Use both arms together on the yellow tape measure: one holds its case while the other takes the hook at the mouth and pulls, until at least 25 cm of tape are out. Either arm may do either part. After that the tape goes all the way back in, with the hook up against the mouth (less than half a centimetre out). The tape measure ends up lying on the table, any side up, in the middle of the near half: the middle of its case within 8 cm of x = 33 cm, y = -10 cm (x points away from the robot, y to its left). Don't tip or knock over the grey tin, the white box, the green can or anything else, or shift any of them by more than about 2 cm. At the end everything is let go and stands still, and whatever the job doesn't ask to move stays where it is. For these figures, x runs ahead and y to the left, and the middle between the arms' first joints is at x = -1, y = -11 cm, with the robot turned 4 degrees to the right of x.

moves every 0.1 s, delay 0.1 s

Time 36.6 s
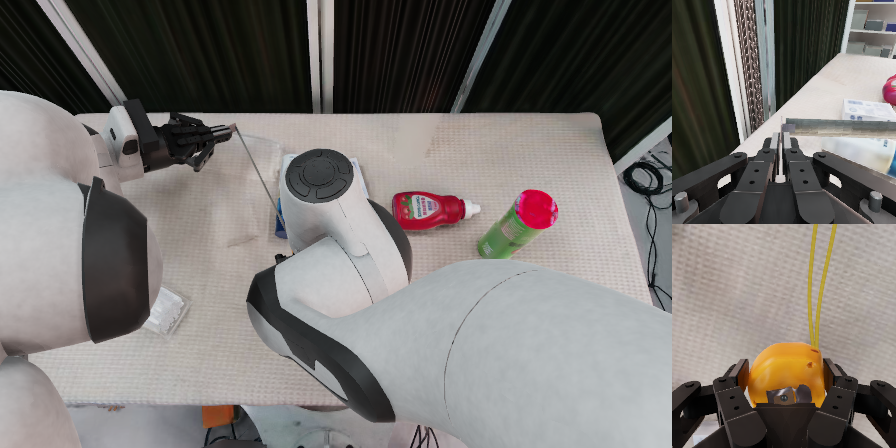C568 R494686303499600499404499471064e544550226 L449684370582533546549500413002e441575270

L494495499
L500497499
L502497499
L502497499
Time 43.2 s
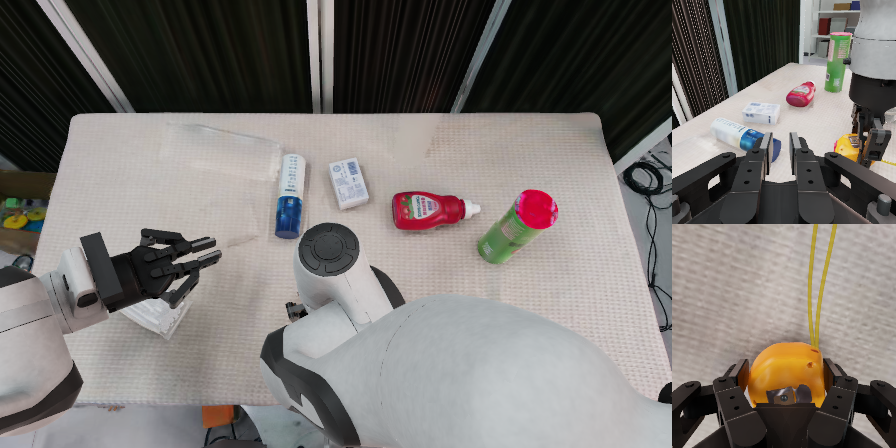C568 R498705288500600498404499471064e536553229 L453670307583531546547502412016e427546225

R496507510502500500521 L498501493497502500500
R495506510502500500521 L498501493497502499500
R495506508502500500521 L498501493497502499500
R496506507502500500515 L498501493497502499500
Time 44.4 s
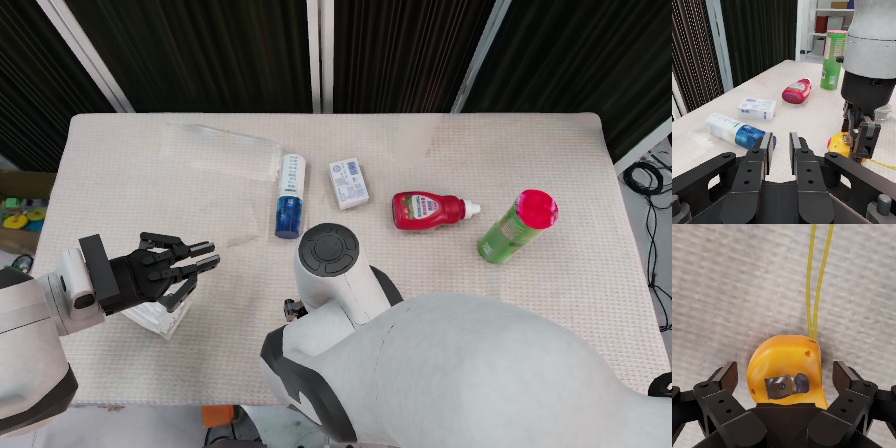C568 R497706290499600500404499471085e535554230 L453670305584532543546500411016e427546225

R499490503 L500498500
R499473503 L500498500
R505459504 L500498500
R513448504 L500498500
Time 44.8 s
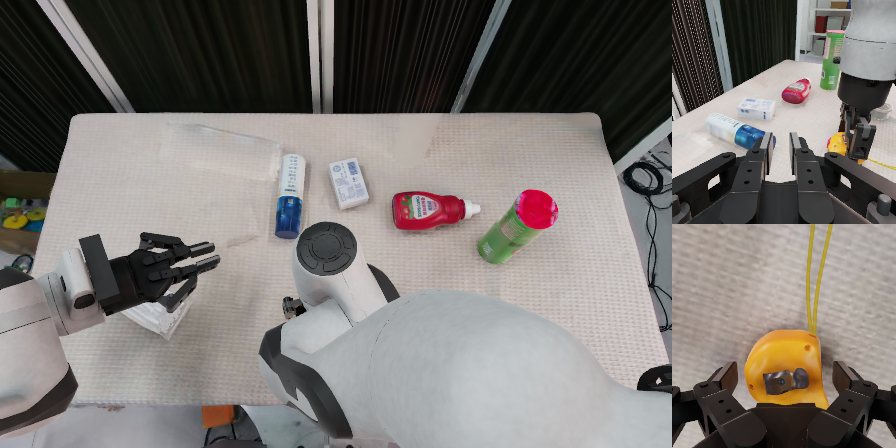C568 R496705291499600500404499471085e535554230 L453670305584532543546499411016e427546225

R517447502 L500498500
R528451504 L500498500
R538458505 L499498501
R543466505
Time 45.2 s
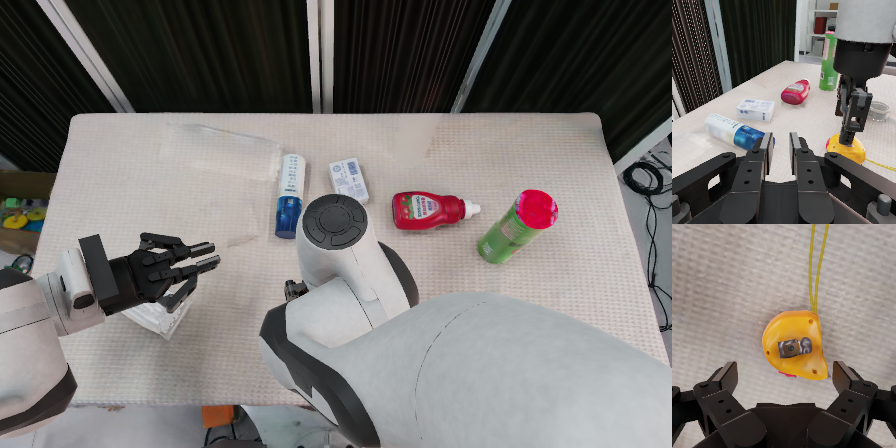C568 R499693295498600500404499472085e541550224 L453670305584532543546499411016e427546225

R549471506
R550473507
R548474505
R537479501
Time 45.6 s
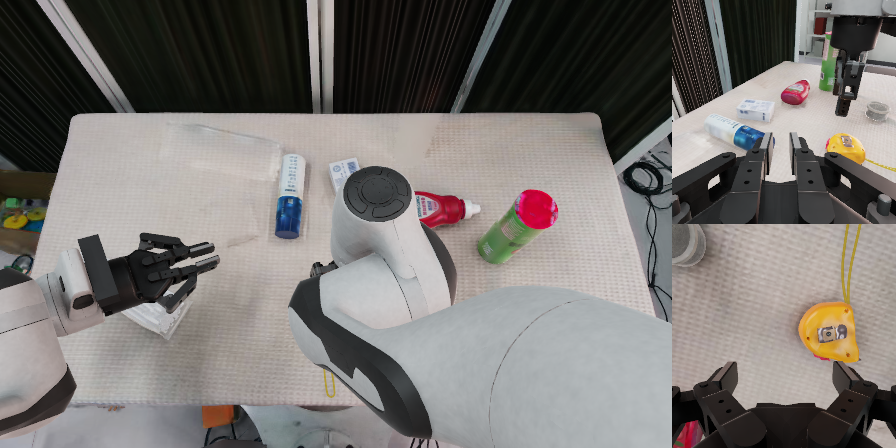C568 R510687300498600500404499472085e547548221 L453670304585532543546499411016e427546225

R531480498
R527482496
R525483496
R525484496
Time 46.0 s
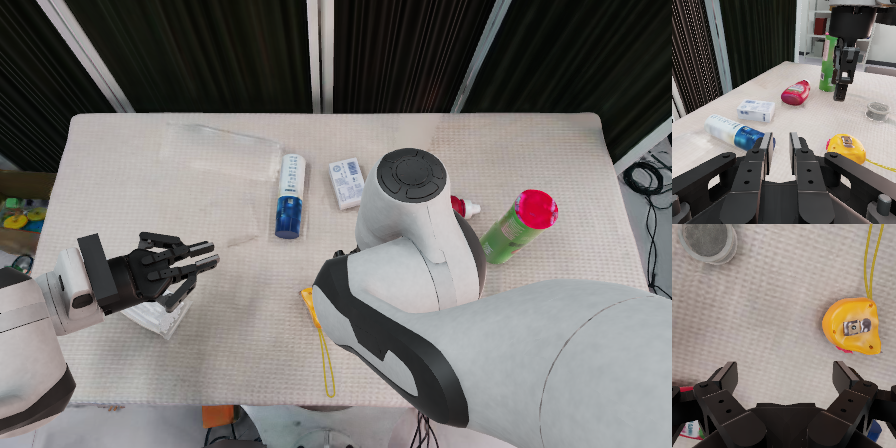C568 R517684303498600501404498472085e550547219 L453670305585532543546499411016e427546225

R524484495
R522485495
R520485494
R519486494
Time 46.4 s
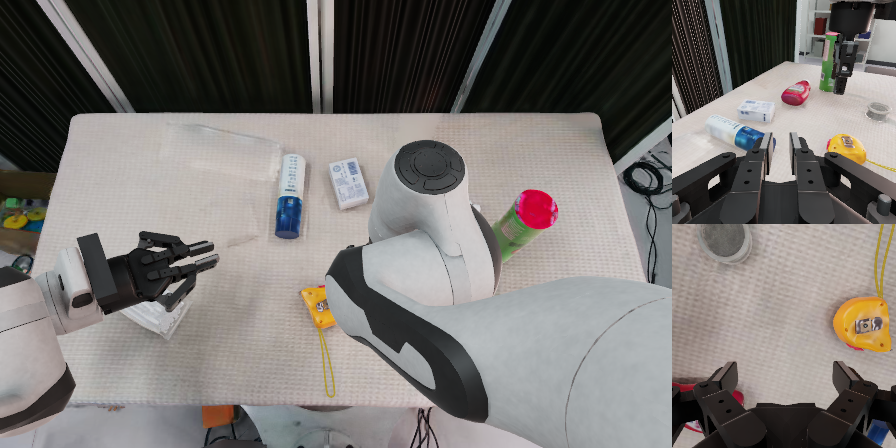C568 R521682305498600501404498472085e552546219 L453670305585532543546499411016e427546225

R518486495
R517486494
R515487494
R513488493
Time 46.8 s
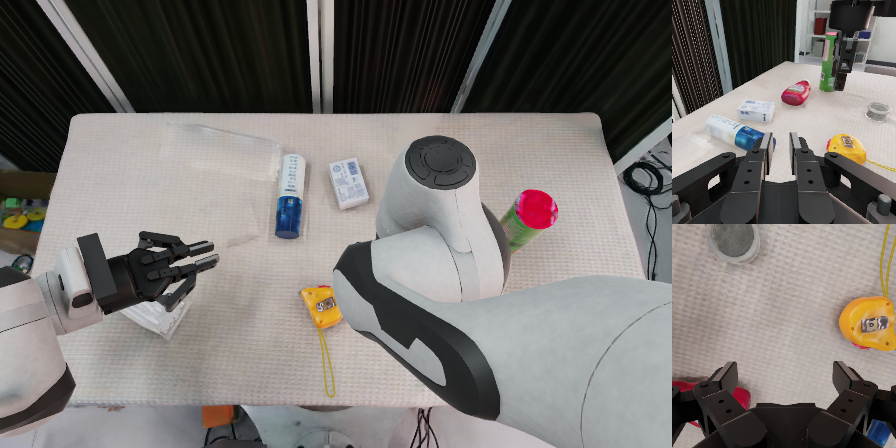C568 R523681305498600501404498472085e553546218 L453670305585532543546499411016e427546225

R511489492
R511489492
R511490492
R511490492
R511489492
R511490492
R511490492
R511489492
R511489492
R511489492
R511489492
R511489492
R509490493
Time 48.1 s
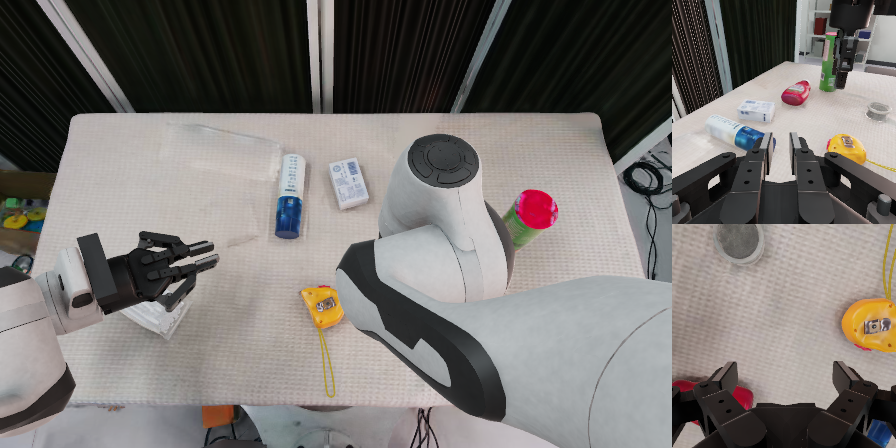C568 R525681305499600500404499471085e554546217 L453670305585532543546499411016e427546225

R505493494
R501497494
R499500496
R498503497
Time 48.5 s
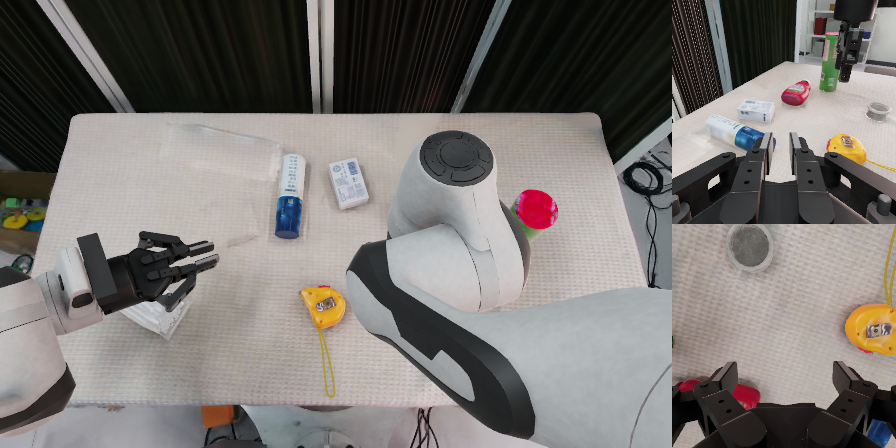C568 R527678304499600500404499471085e556545214 L453670305585532543546499411016e427546225

R498504499
R498504500
R498503500
R498503500
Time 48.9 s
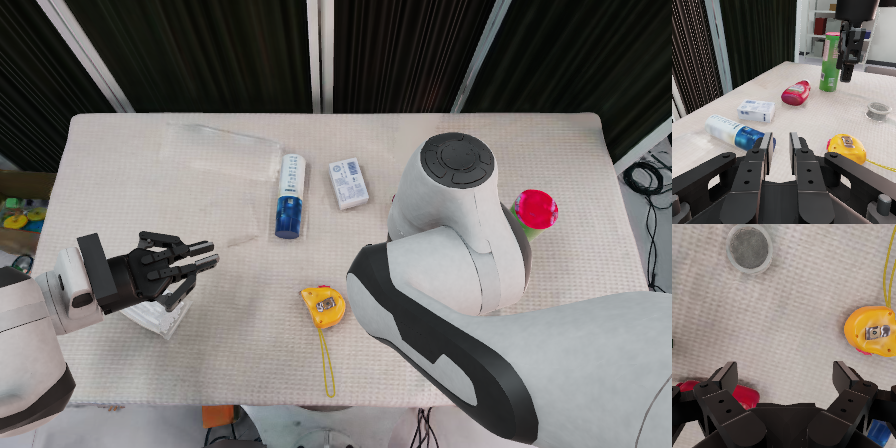C568 R527678304499600500404499471085e556545214 L453670305585532543546499411016e427546225

done
